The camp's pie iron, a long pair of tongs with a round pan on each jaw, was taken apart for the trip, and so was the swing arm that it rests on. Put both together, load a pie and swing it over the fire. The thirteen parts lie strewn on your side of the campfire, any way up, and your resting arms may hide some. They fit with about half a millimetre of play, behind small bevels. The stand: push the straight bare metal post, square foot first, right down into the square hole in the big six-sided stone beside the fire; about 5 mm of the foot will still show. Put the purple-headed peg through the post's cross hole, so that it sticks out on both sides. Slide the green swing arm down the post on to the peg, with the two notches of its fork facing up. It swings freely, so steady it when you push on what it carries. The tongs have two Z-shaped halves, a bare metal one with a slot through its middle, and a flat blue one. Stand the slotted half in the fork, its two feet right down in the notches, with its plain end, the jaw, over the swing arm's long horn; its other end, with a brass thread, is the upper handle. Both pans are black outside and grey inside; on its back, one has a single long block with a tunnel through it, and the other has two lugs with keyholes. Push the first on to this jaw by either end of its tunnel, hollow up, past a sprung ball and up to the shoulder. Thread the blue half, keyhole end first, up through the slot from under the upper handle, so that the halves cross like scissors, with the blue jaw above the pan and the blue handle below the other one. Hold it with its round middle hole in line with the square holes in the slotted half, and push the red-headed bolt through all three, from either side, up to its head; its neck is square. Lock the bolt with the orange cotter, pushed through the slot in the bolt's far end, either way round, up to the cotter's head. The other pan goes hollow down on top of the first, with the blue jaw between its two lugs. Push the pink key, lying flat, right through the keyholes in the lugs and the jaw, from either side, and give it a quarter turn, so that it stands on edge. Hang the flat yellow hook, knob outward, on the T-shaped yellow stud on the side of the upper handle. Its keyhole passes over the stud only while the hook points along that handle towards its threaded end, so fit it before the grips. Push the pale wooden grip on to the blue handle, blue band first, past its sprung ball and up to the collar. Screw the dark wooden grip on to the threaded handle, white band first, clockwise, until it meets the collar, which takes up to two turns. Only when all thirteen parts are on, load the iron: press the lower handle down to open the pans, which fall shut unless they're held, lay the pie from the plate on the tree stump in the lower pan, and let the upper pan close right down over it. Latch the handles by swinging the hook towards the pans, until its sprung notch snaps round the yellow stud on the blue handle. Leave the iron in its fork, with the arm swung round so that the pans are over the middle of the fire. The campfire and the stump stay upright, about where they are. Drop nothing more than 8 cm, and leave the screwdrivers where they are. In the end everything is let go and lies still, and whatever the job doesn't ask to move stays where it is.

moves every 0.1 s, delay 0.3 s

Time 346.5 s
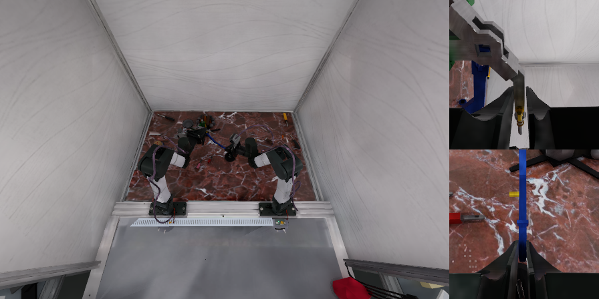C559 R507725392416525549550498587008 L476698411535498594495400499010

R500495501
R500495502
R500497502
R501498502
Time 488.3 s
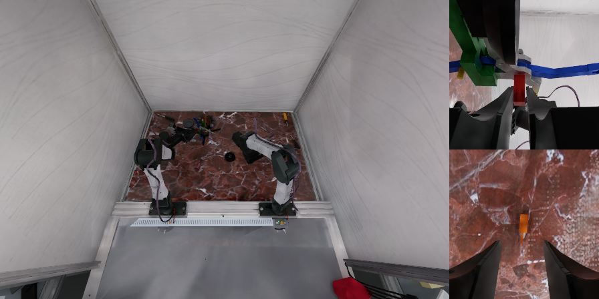C559 R549728373546587518534501406045 L461703412570498572494400503011

R495492514512471505500 L502498499
R494492515512471505500 L502498499
R494491517513471506500 L502499500
R492491517513470506500 L502499499
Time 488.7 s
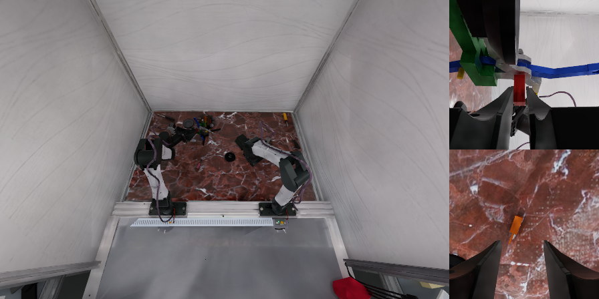C559 R551728371540586532555505417045 L461703412570498572494400503011

R492491517513470506500 L502499499
R491490517514469506500 L502499499
R489489518514469507500 L502499499
R489488518514469507500 L502498499
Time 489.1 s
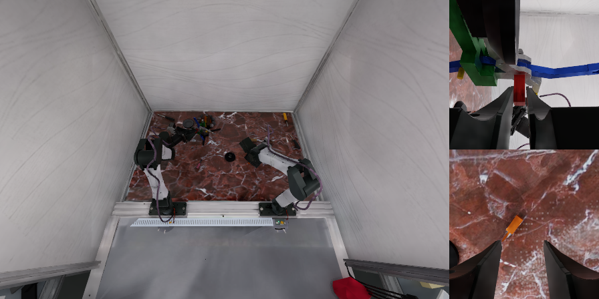C559 R552728371528584546575510435045 L461703412570498572494400503011

R488486519515468507500 L502499500
R487486518515468507500 L502499500
R487485517516467507500 L502499499
R486484518516467507500 L502499499
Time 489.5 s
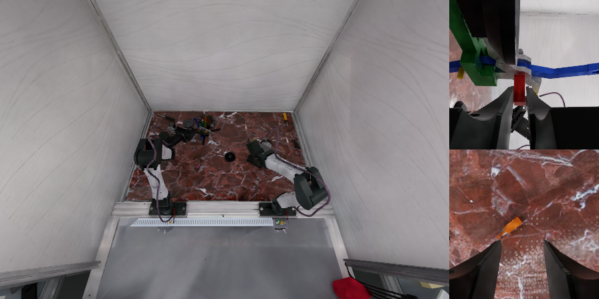C559 R553729371513582555589515457045 L461703412570498572494400503011

R486483518517467507500 L502499499
R486482517517466506500 L502499500
R486482516518466506500 L502499499
R486481516518465506500 L502499499
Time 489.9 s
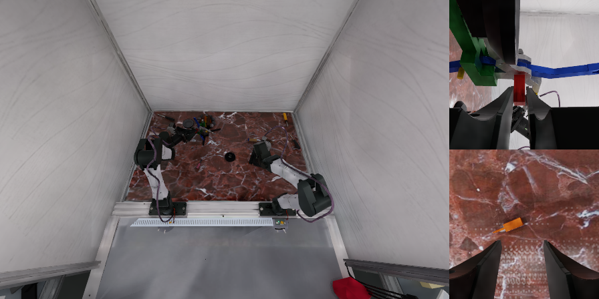C559 R553730372493579561597519485045 L461703412570498572494400503011

R486480515518465507500 L502498499
R486483514517465507500 L502499499
R487487512517465506500 L502499500
R486484513517465506500 L502499500
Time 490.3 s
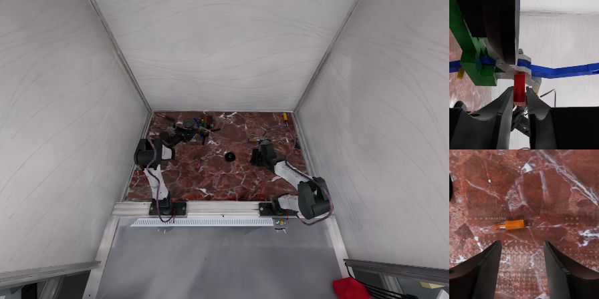C559 R553730372478576561597522509045 L461703412570498572494400503011

R487481514517464506500 L502499499
R487479514517464506500 L502499499
R488476516519464506500 L502499499
R488476514519464507500 L502499499
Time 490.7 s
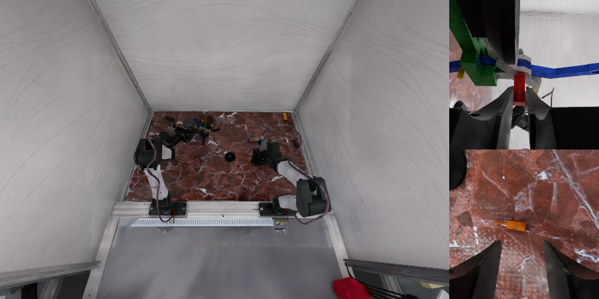C559 R553730373458572555590524538045 L461703412570498572494400503011

R489479510518464507500 L502499500
R490482508517464507500 L502499500
R490482506517464507500 L502499499
R490482505517465507500 L502498500
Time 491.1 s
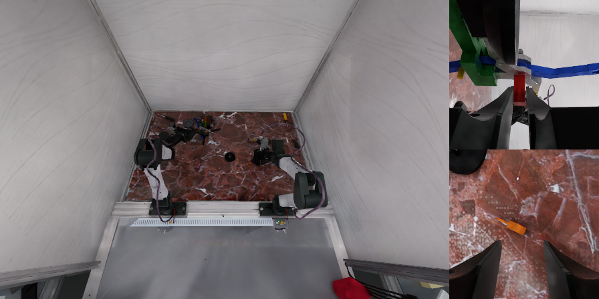C559 R553729375443567548577523559045 L461703412570498572494400503011

R491483504517465508500 L502499500
R491483503516466508500 L502499499
R492484502515467509500 L502499500
R492484500514469509500 L502499500
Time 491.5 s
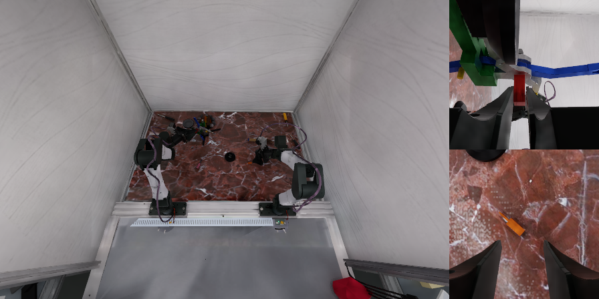C559 R553728375430563534557519580045 L461703412570498572494400503011

R492485498514471510500 L502499499
R493485498513473510500 L502499499
R493485498512474511500 L502499499
R495486499511474510500 L502499500
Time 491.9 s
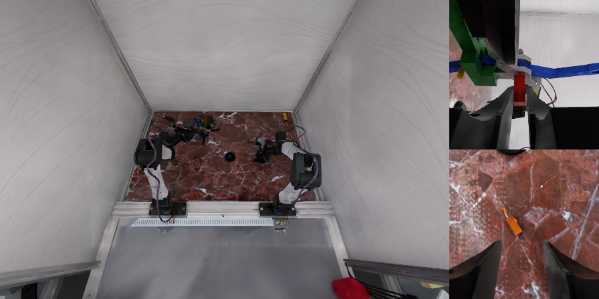C559 R553728376422561517531514594045 L461703412570498572494400503011

R497488497510474508500 L502499499
R494490495509477509500 L502499499
R492491492507480510500 L501499500
R490492491505483511500 L502499500
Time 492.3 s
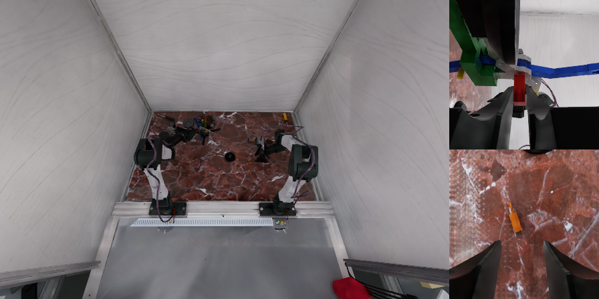C559 R554728376419559500506508600045 L461703412570498572494400503011

R491492494504487510500 L502499500
R493491497504493509500 L502499499
R493490500504497507500 L502498500
R494489502504499506500 L502499499
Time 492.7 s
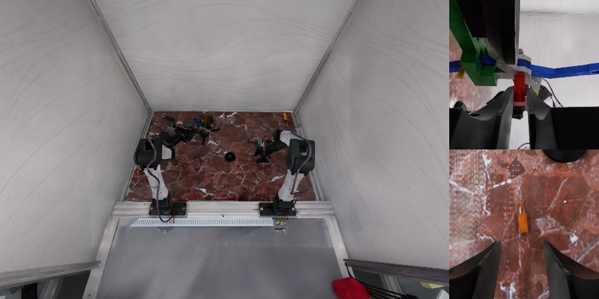C559 R553728374418555485486505599045 L461703411570498572494400503011

R494490504503500506500 L502499499
R494490504503501506500 L502499499
R495491505503501505500 L502499500
R495492504502502505500 L502498500
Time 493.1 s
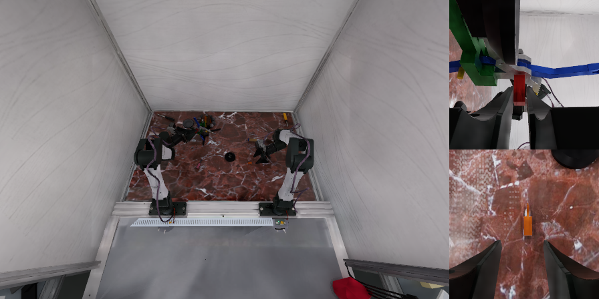C559 R553728373418554481480503598045 L461703411570498572494400503011

R496494504501502504500 L502499500
R498495503501502502500 L502499500
R499497502 L502499499
R500498501 L502499500
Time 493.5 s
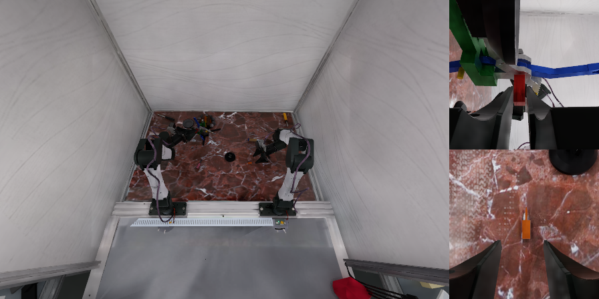C559 R552727373416551482480501598045 L461703411570498572494400503011

L502499500
L502499499
L502499500
L502499500
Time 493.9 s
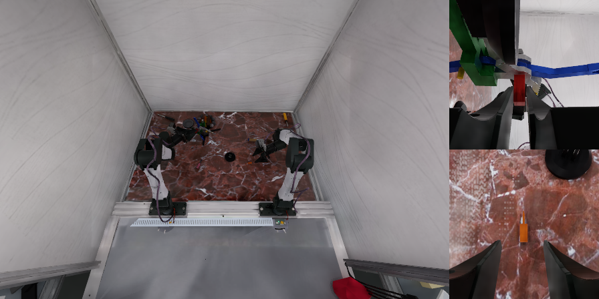C559 R551726373415550483480500598045 L461703411570498572494400503011

L502499500
L502499500
R501502500 L502499499
R501502500 L502499500
R501502499 L502499500
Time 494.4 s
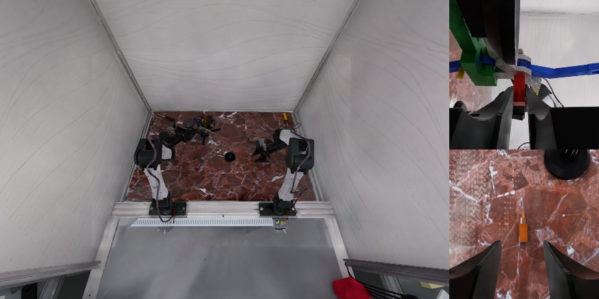C559 R551725374415550484481500598045 L461703411570498572494400503011

R501502499 L502499500
R501502499 L501499500
R501502499 L502499500
R501502499 L502499500
R501502499 L502499500
R498508495500500495500 L501499500
R495515492501500490500 L502499500
R494519492502500485500 L502499500
R492518496504499482500 L502499500
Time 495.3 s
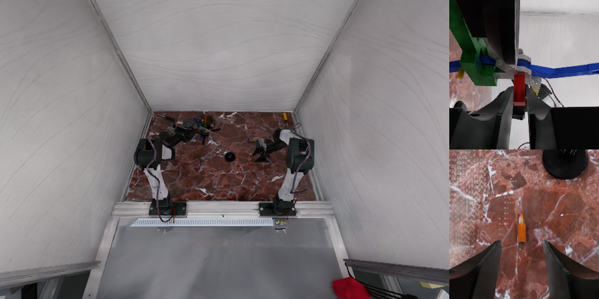C559 R551726374415550484481499598045 L461703411570498572494400503011

R493518503505499481500 L501499500
R495520504505500481500 L502499500
R497521503503501485500 L502499500
R499520502501502490500 L502499500
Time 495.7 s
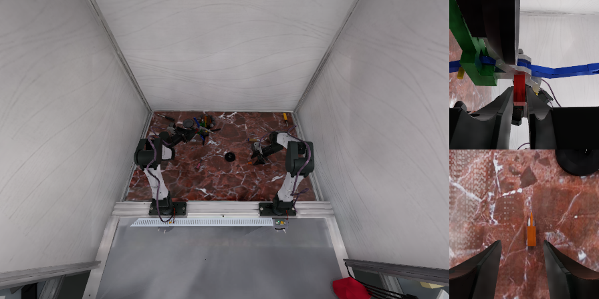C559 R549730370422560484480500598045 L461703411570498572494400503011

R500517503500502494500 L502499500
R500513503500501496500 L502499500
R498512504501500498500 L501499500
R496512504 L501499500
